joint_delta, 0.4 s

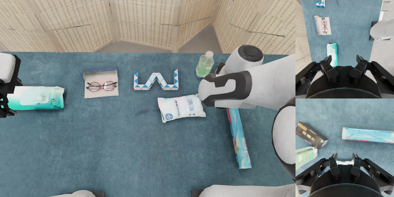R joints -16 5 9 -154 -2 159 35, 412 -297 74, 0 0 -100, -100 -10 0, 54. L joints 7 -38 13 -150 9 112 59, 324 382 323, 1 0 -100, -100 0 -1, 85. Camera 67 0 903, 39 -1 -92, -3 -100 0

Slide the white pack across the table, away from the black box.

R501509500508499498501501
